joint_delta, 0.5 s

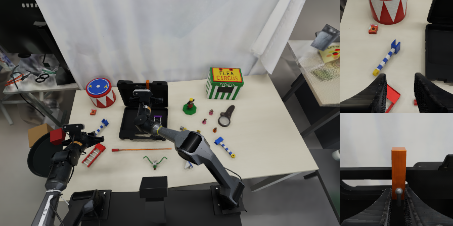R joints 48 134 -106 88 -56 -69, 497 54 226, 98 -8 -18, -8 -100 -1, 13. L joints 6 50 -31 -4 28 4, 259 314 221, 73 4 -68, 7 -100 1, 32. Camera -112 -33 950, 54 -3 -84, -5 -100 0

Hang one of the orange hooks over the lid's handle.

R488518478497512496487 L500500500500500500501
